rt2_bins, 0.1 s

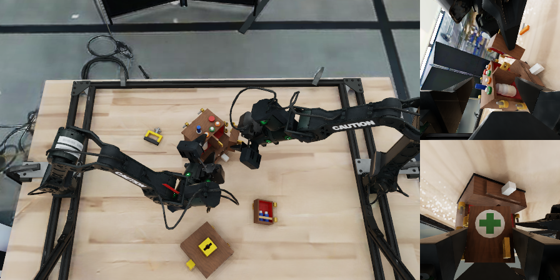R 116 -51 105, 18 70 -70, -96 27 2, 53. L 90 34 114, 91 -36 -21, -32 -29 -90, 77. Camera -309 19 1022, 42 1 -91, -1 -100 -1

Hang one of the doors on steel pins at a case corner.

0 129 129 128 127 127 126 220 128 128 128 128 128 128 5
